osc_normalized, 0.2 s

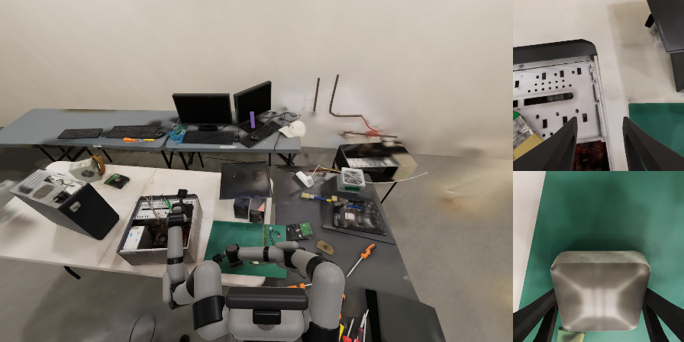R 324 153 24, -2 -2 -100, 94 33 -2, 69. L 524 401 246, 70 -7 -71, -9 -100 0, 39. Camera -115 14 1223, 68 2 -73, 1 -100 -2

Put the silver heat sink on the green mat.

[-0.005, -0.030, 0.002, -0.021, 0.010, -0.005, 0.38, 0.000, 0.000, 0.000, 0.000, 0.000, 0.000, 0.11]
